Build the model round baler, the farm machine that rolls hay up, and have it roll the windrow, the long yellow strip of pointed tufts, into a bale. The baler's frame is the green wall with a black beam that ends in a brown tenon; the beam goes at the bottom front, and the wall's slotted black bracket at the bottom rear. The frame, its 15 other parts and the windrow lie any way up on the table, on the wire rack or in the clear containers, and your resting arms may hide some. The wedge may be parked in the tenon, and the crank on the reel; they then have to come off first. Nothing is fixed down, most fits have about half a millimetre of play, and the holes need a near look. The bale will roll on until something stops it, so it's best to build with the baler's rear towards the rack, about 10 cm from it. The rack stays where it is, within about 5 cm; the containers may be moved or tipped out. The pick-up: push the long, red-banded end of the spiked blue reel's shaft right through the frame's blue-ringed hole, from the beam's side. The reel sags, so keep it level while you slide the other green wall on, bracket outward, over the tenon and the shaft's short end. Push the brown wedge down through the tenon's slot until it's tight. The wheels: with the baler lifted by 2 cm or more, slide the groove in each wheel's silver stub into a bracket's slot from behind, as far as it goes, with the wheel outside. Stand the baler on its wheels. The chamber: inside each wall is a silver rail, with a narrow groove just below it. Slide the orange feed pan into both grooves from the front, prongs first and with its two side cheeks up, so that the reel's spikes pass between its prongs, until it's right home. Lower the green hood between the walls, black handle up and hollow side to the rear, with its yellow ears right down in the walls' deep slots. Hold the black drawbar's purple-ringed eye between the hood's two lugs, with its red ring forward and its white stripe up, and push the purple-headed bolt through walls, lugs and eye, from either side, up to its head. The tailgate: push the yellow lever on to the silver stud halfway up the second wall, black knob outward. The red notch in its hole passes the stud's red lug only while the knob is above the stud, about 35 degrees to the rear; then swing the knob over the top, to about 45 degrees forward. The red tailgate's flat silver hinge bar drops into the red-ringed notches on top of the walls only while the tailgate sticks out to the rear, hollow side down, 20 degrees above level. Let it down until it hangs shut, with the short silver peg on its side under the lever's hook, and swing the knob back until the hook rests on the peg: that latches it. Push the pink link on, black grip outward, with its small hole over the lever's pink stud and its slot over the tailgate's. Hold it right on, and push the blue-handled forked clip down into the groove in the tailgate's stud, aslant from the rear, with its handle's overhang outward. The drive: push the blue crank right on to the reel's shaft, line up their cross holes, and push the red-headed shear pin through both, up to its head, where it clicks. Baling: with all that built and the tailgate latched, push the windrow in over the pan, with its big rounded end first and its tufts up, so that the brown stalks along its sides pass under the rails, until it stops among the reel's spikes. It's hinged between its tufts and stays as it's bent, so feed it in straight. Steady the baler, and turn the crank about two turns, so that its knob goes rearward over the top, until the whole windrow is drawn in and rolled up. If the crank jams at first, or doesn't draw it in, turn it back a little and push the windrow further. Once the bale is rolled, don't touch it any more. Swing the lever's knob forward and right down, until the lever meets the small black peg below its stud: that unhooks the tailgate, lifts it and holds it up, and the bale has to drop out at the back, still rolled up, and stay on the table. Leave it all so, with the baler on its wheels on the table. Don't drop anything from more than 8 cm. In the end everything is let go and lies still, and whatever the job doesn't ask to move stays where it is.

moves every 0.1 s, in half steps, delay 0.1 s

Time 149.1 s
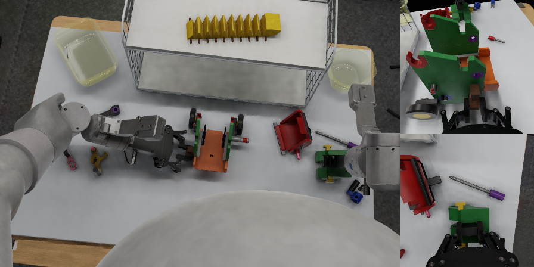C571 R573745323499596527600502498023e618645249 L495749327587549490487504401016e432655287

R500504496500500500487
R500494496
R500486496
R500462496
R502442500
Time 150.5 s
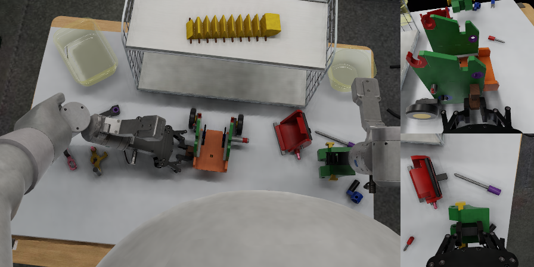C571 R571735322498597526600502501023e621642247 L495749327587549490487504401016e432655287

R459418512502476500490
R445408515504470500490
R439408518504468500490
R429414516504466500490
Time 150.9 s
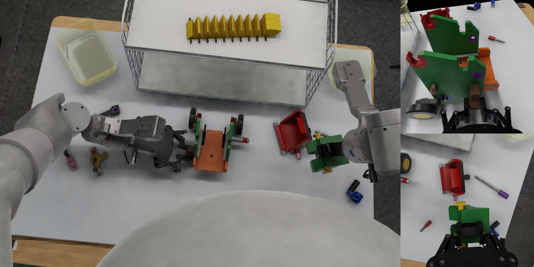C571 R562720323494597525598501520023e621639251 L495749327587549490487504401016e432655287

R421418519504464500490
R417428517504462500490
R415436519504462500490
R421450515502464500490e472472564
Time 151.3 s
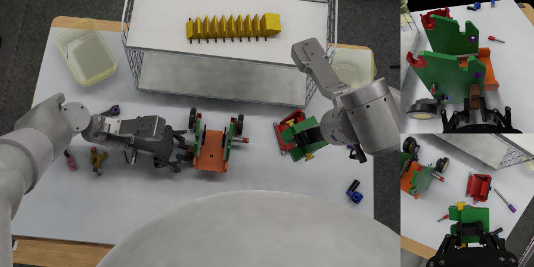C571 R547705325488596524590500545023e617637260 L495749327587549490487504401016e432655287

R427460514504468500490e474464562
R453472515504478498490
R449480513502476498490
R436486510502468500490
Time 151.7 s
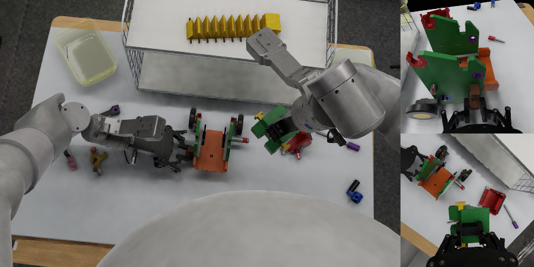C571 R534698327484596522578499562023e612632270 L495749327587549490487504401016e432655287

R452488507502478502490e478466537
R458494508500478498490e478456541
R451498515502470496490
R437504512502462498490
